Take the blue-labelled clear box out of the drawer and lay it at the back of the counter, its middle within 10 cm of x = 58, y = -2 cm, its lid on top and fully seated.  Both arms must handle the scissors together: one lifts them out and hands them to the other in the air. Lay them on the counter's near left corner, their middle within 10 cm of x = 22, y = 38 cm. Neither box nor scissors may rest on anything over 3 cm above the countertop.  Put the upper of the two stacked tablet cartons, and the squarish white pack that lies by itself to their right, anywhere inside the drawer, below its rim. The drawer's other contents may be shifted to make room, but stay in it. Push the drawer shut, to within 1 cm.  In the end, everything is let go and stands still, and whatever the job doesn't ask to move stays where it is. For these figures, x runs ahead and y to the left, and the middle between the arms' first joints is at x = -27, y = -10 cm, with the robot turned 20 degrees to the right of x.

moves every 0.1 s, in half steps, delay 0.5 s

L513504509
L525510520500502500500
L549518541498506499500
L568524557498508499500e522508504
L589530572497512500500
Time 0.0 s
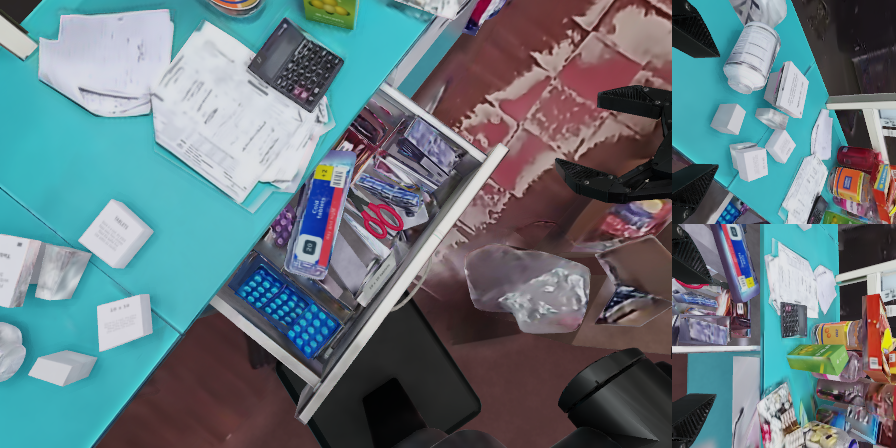C583 R577639300433558547558502581103e617649207 L393637185488557581599500514103e456649106

L602538577497514500500
L609540584498514499500
L609540584497514498500
L614546585493512500500e449394406
L635554596493514500500e419396428
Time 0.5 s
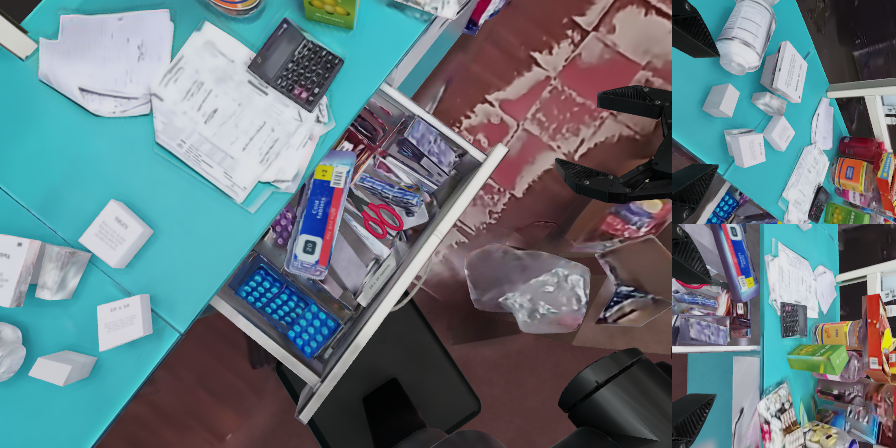C583 R577639300433558547558502581103e617649207 L403641194491558581599500511103e458650107

L652564601492516497500e398424470
L662574600492518494500e381460517
L658580595491518496500e379492558
L646578589492520497500e390520590
L628574583494520501500e420540607
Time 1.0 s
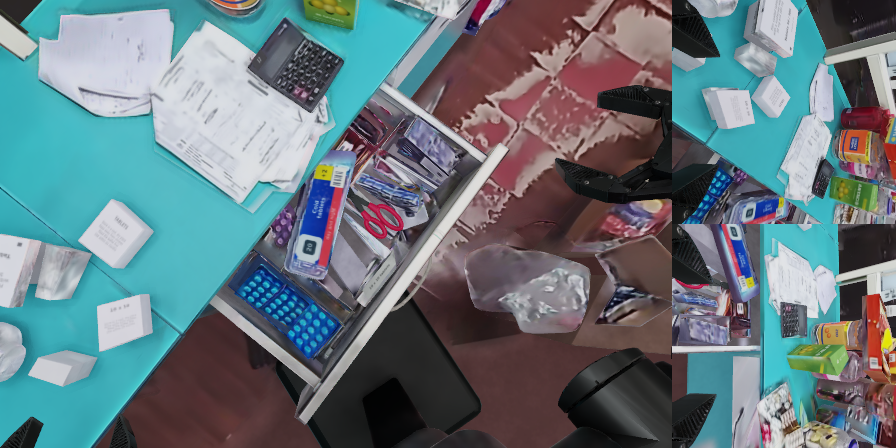C583 R577639300433558547558502581103e617649207 L422648213497558582600503502103e457645102

L614572581498518503500
L610572580498516503500
L608572579498514503500
L601570576500514503500
L597576571499514502500e523542584
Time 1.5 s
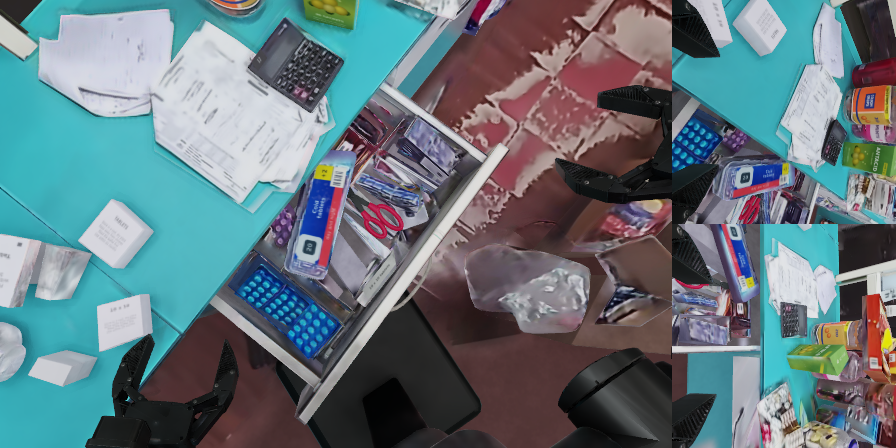C583 R577639300433558547558502581103e617649207 L452664234505562578600502492103e437641109

L584572558496512502500
L574560551498510503500
L549538538500506503500
L535526523
L515512513
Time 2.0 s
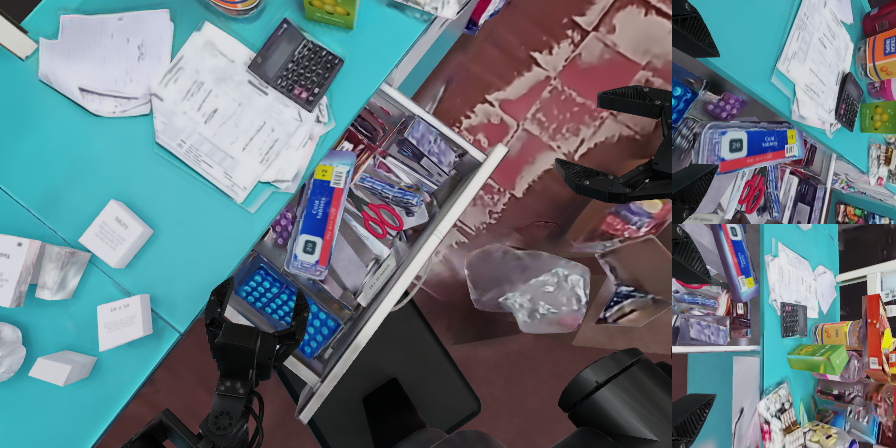C583 R577639300433558547558502581103e617649207 L476684252511564576598506481103e436655133

L506506505
L500500503
hold
hold
L503510510498502499500
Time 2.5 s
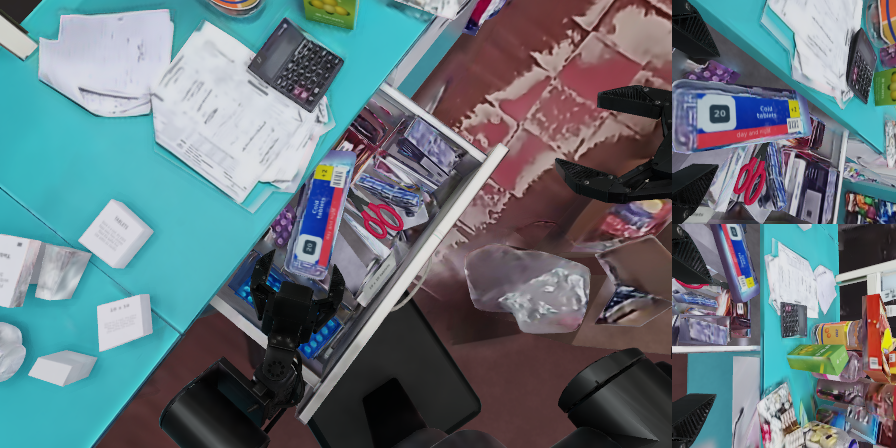C583 R577639300433558547558502581103e617649207 L489695262514565574597507476103e441660145

L504520518
L505528531
L510534537
L511536540
L511534540
L509532539
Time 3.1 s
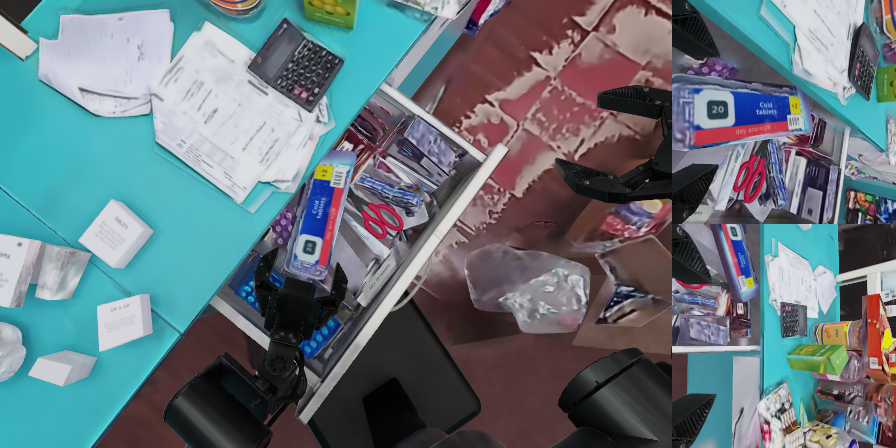C583 R577639300433558547558502581103e617649207 L490697263515566574597506475103e441660146

L511532540
L508526533
L508520526
L504510515
L503502507
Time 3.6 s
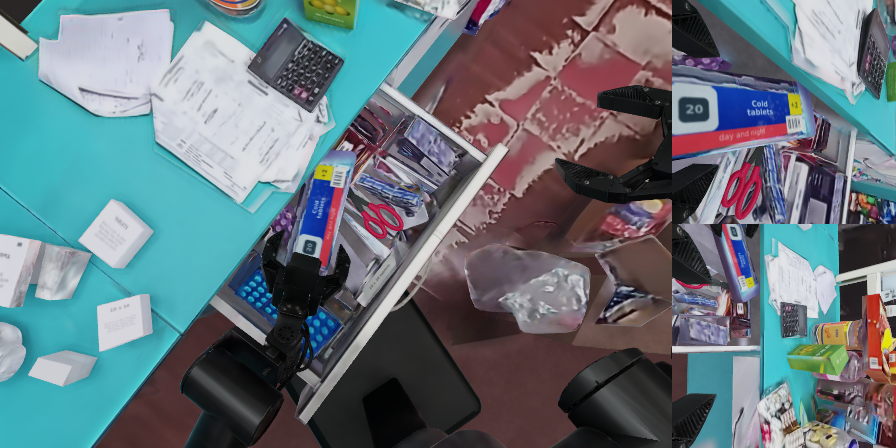C583 R577639300433558547558502581103e617649207 L492705272515566574597506475103e443662153

L502498501
L500500500
hold
L500500500500500500460
L500500500500500500460
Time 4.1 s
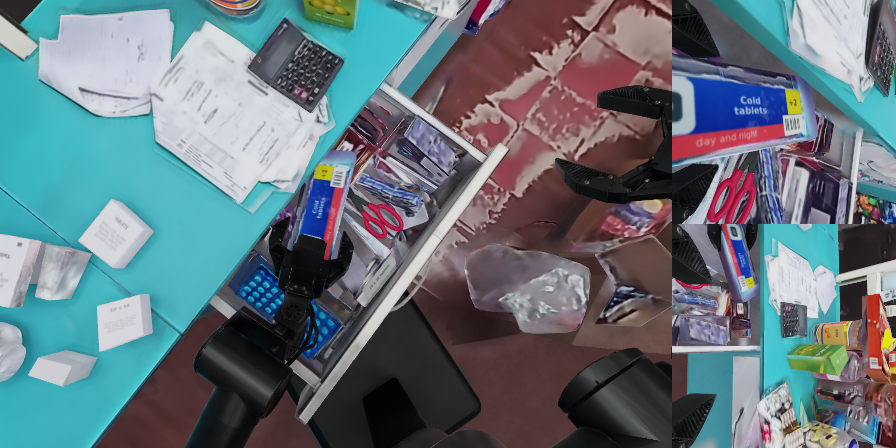C583 R577639300433558547558502581103e617649207 L493711278515566574597506475103e446662158

L500500500500500500460
L500500500500500500460
L500500500500500500460
L500500500500500500460
L511490491501500491490
L520478483503500485490
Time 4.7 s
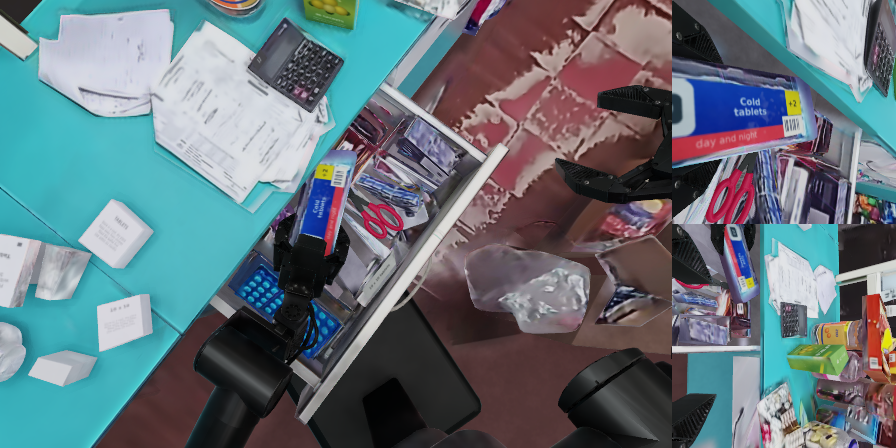C583 R577639300433558547558502581103e617649207 L493710278515566574597506475087e446662158

L545476459504506488490
Re511488491 L566478439505510494490
Re515486489 L560438445502508497490
R506502499 L537396460502506497490
L506356492508502496490e536512511
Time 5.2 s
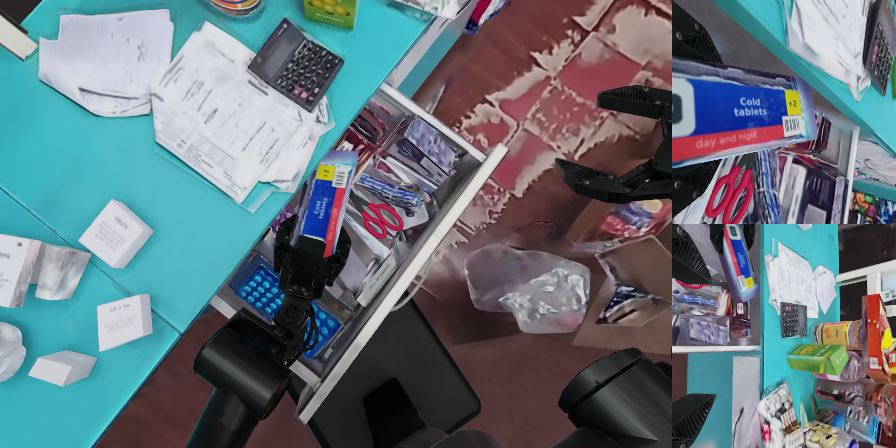C583 R577639300433558547558502581103e618649207 L494709277517565574597503475087e446663157

L486354502507498497490e555518533
L447376526505490496490
L411400544507486497490
Re510488493 L374438557506480499490
Re510488493 L369460558506480499490e449482532
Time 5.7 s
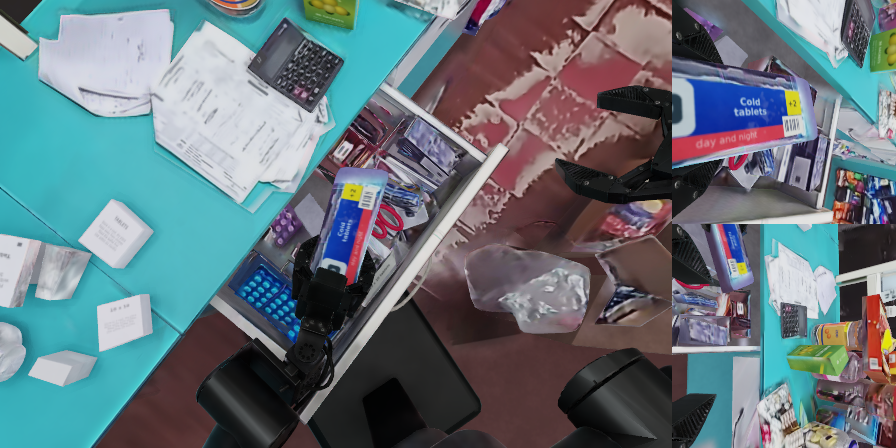C583 R577639300433558547558502581103e619647206 L505695266524563574595500469087e447663152

L362480558502480501490e433474528
L356482559500480503490
R487508501 L360480556502480501490
R477520501 L363478556502482501490
R454540499502502501500 L360482554502480501490e438462524
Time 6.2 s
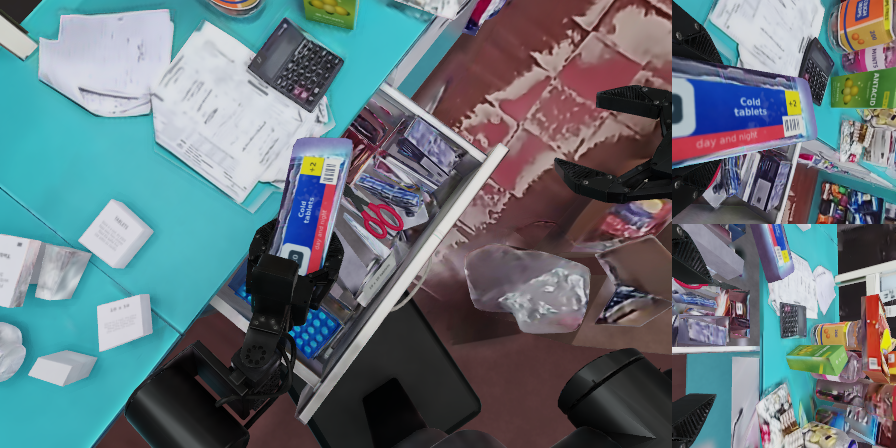C583 R577639300433558547558502581103e620647205 L487672273519561577597499477087e452664161

R441554499503504502500 L358480553502478501490e441462524
R421572497502504504500 L357486547500474503490
R411584497502504504500 L358484545502470501490
R403590491e466506441 L360490539502464501490
R402594485498502503500e480494446 L360492536502460501490
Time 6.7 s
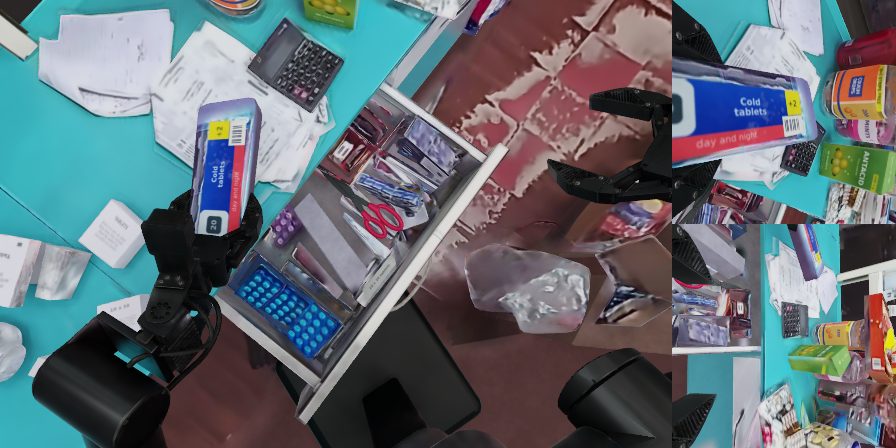C583 R574642300434558548559501581103e618647203 L454669286506561579600499493087e439658167

R404598475493502503500 L365496533501458498490
R409602469490502500500 L363498529501454498490
R414602462485502497500 L364502524503450500490
R415602453481502496500e510494503 L368504522503448500490e507478555
R425598443478500494500e515498516 L369508521501446498490e504466562
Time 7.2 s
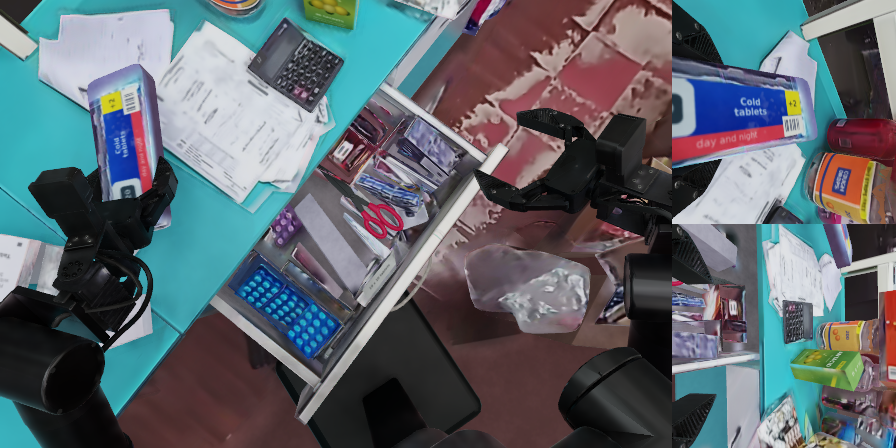C583 R555660302436555553563498578103e608653193 L418668296484561578598501520087e431652174

R433598432473498490500 L366506521501446498490
R444580437474498491500 L389522520501456498490
R454562447479498492500 L410538519501466498490
R471542464485500494500e497510525 L449556510501480498490
R480528476489500495500e502506524 L476560505501492498490
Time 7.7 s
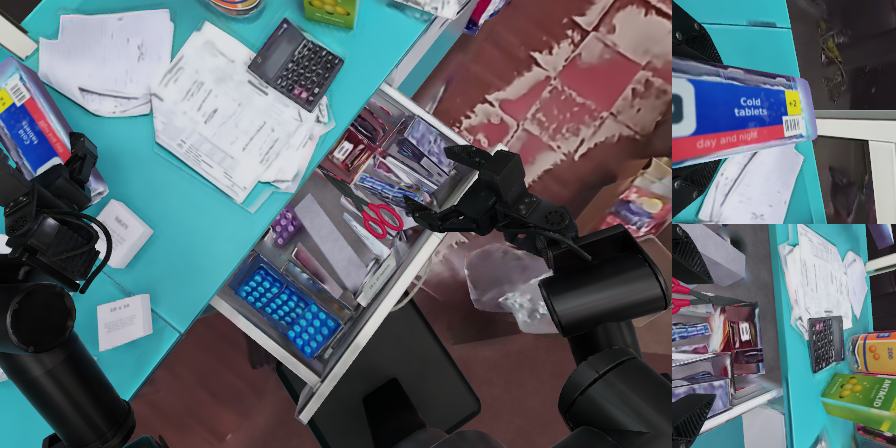C583 R535685295440562550566504575103e605653188 L383670301452561563580501560087e434648186

R493514490495498496500 L493554503e491496499
R494504495 L496542499e489496495
R498502496 L492516497
R496500495 L497504498
R498502496
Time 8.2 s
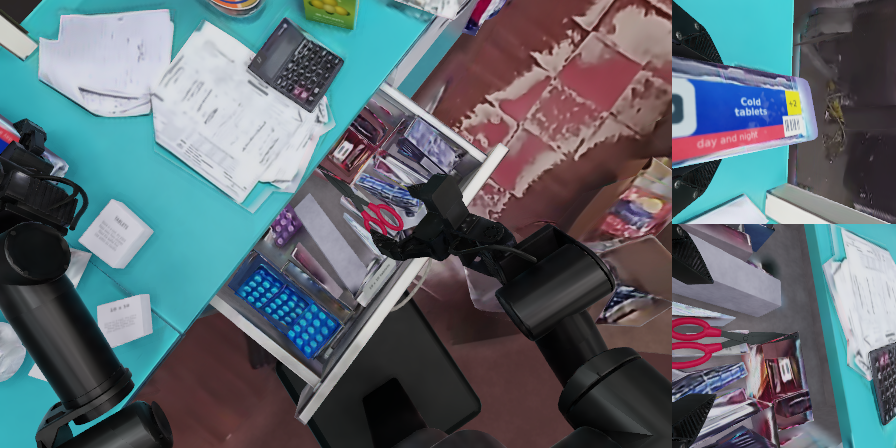C583 R524702282445575537566513574103e603655193 L359680304435560546558500582087e435640198

hold
hold
hold
hold
R500500500500502500460 L500502500500500500517
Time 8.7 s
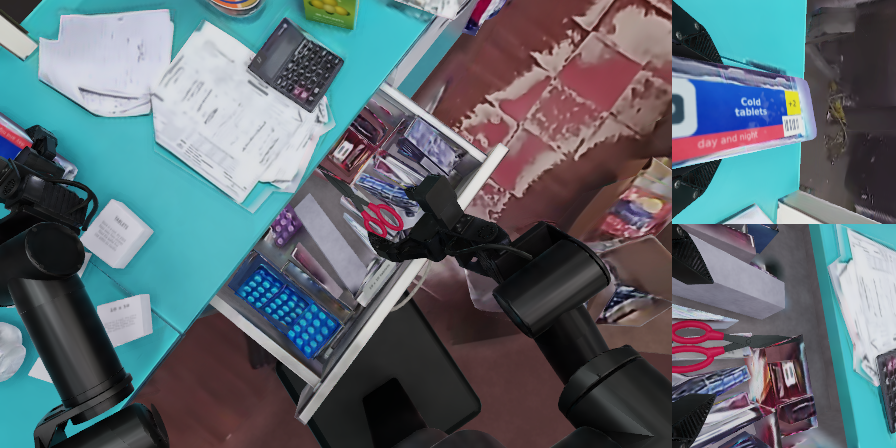C583 R523702281445576535566513574103e604656195 L359687305435561546557500582087e434639198

R500500500500502500460 L500502500500500500517
R498500499499500502460 L500502500500500500515
R498498499500500500462 L500498500500500500508
R502500501500500500479
R500498500500500500489
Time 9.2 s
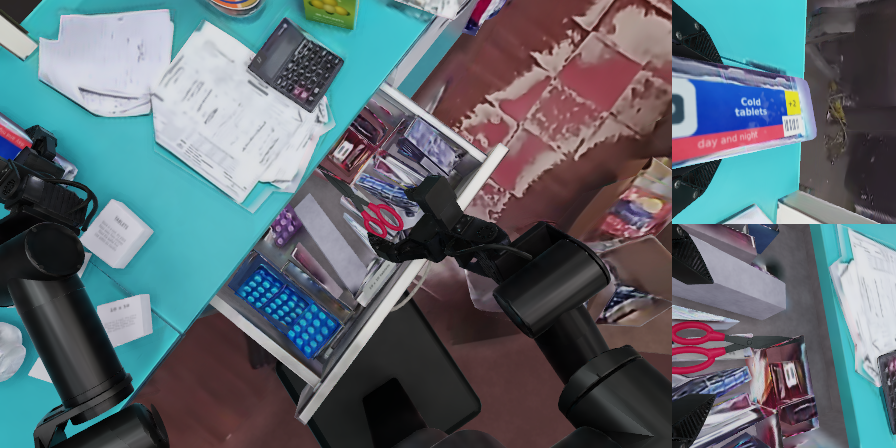C583 R523703281445576535566513574101e604656195 L359687304435560546557500582087e434640198

hold
hold
hold
hold
R495514506501500498500 L501482498
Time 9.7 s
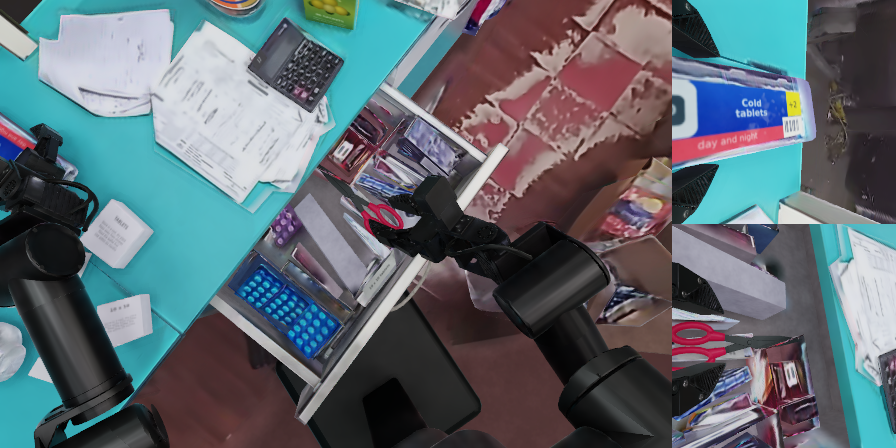C583 R523703281445576535566514574050e604656195 L359687304435561546557500582103e434640198

R489528512502500497500 L504466498
R481548516504500495500 L507434497
R476558520506500495500 L511414495
R475556517e502506528 L529414484497520500500
R479548515e504506532 L548426471493542500500e448500442
R485538514 L552462452487554501500e434498420
R485532511 L551490443483560503500
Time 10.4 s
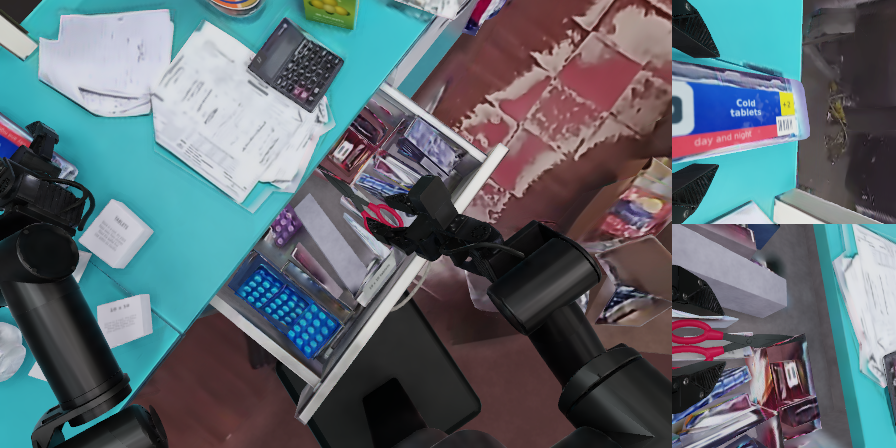C583 R522706282446576536566512574048e603656196 L360682304435561545557500582103e433640196

R491518506 L555504441482562501500
R498506503 L555504441483562500500
Re512496514 L554502443484562501500
Re515496516 L550500442483562503500
L550500442482562504500
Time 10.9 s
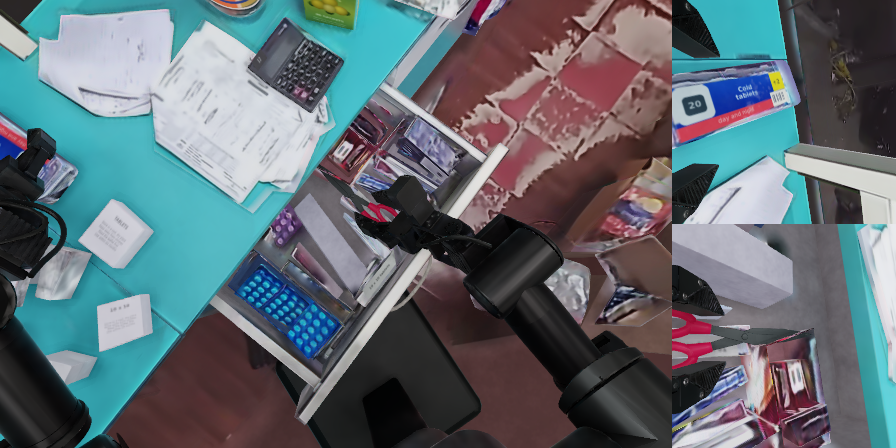C583 R517718287448576538567509574048e602658200 L372667298454566560580503559103e423638186

L550496442482562504500
L551498443485562504500
L552498446486562502500
L547500453486554502500
Re514496515 L538498461486546502500
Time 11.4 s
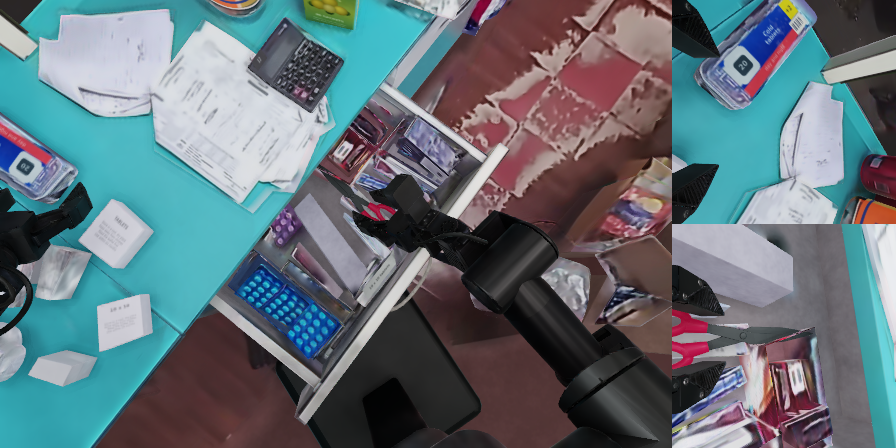C583 R516719287448576538567509574048e603658203 L391669285494575565600505504103e408627168

Re514494515 L528498476492532501500
L515498486496520502500
L506500492497510500500
L500500497
L494498501
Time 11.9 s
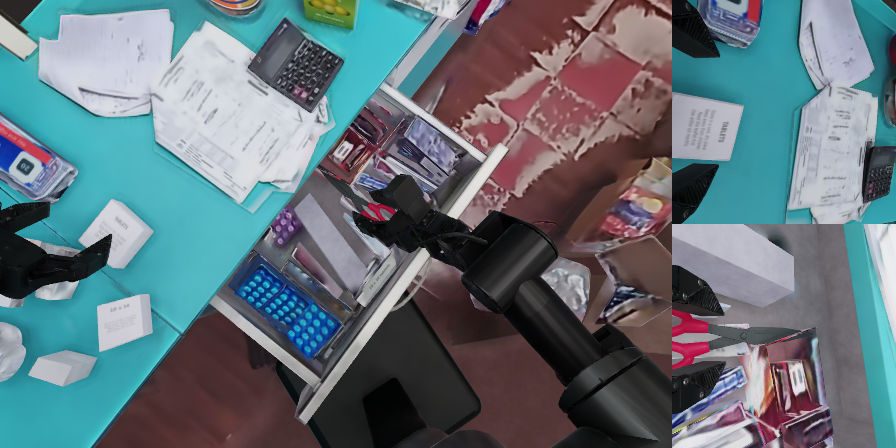C583 R516719287448576538567509574048e604657203 L406670272526583549587501451103e400612160

L497498500
hold
hold
hold
R500500500500500500460 L500500500500500500491
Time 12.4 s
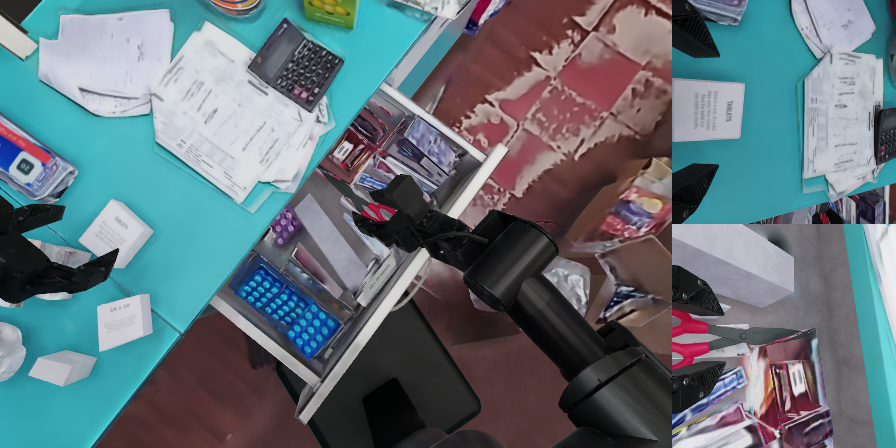C583 R516719287448576538567509574048e605657204 L410669269532585542580499440103e400610160

R500500500500500500460 L500500500500500500491
R500500500500500500461 L500500500500500500493
R500500500500500500464
R500500500500500500464
R500500500500500500464
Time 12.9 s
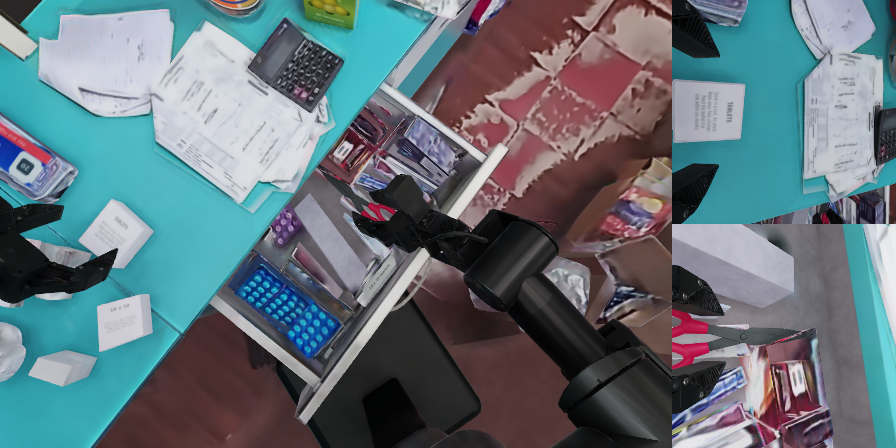C583 R516719287448576538567509574044e605657204 L409669269532585542580500440103e400610160

hold
R501486498
R504472498
R512454497502490497490
R522448494504480495490
R528454496506468492490
R534464495507462490490
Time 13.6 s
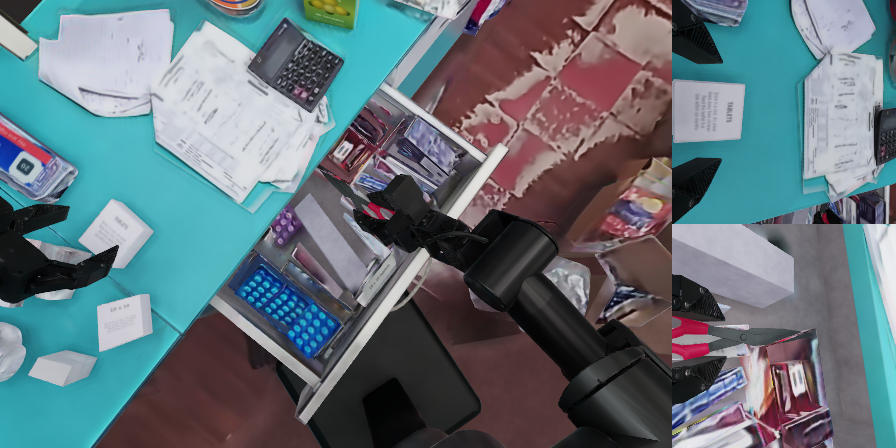C583 R516719287448576537567509574037e606656205 L409669269532585542580500440095e400610160

R534466497507458490490
R531462498506456492490
R528444513507454497490
R522428521504452501490
R528418540505452504490 L500512503
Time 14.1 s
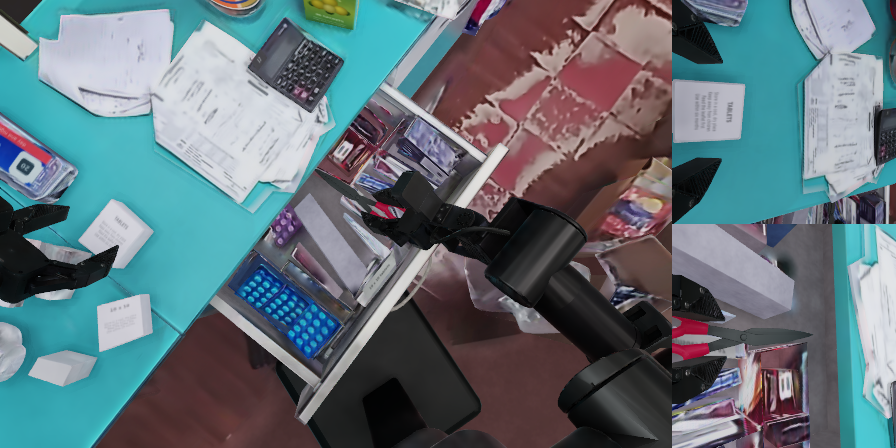C583 R520709285445578530553506585037e614651212 L409669269532585542580500440095e400610160

R527412552505452506490 L504526505
R536422576503460510490 L506546505
R539432595501466513490 L508558506500500500500
R538446597502476511490 L510560507
R533454588500482510490 L512558507
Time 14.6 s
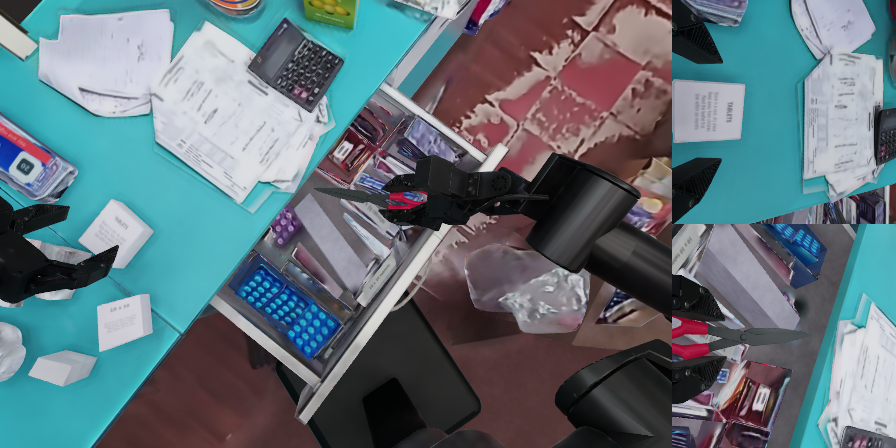C583 R525695286437577507513502599037e629634230 L409669269532585542580500440095e400610161

R520468557500488507490 L510546507
R515478543502492504490e484502525 L508536503
R505490516500494503490e489508512 L504520501
R500498510 L503510500
hold
